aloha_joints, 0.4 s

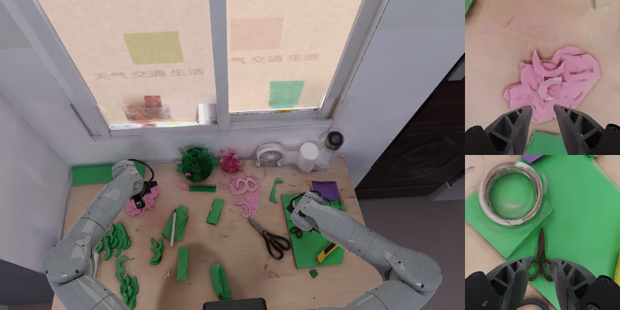R joints -19 -23 1 -113 155 -2 -78, 379 -277 60, 15 -14 -98, -68 -73 0, 25. L joints 2 -42 16 -68 33 -43 -51, 541 334 60, 20 6 -98, -29 96 0, 25. Camera 20 5 1246, 50 -3 -87, -6 -100 0
[0.040, -0.730, 0.288, -1.194, 0.570, -0.754, -0.892, 0.31, -0.331, -0.406, 0.010, -1.968, 2.710, -0.042, -1.353, 0.32]

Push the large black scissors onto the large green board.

[0.040, -0.730, 0.288, -1.194, 0.570, -0.754, -0.892, 0.32, -0.333, -0.384, -0.001, -2.033, 2.677, -0.004, -1.339, 0.48]
